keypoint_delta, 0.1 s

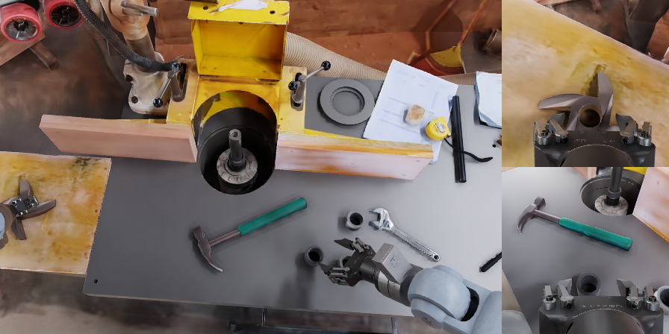R 178 969 220, -48 77 42, 65 -1 76, 66. L -600 1042 358, -24 87 44, 88 0 47, 76. Camera 1064, 0 91 41, 100 0 0

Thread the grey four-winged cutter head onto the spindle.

R507504492496500492499501501 L500500500496501498504501502
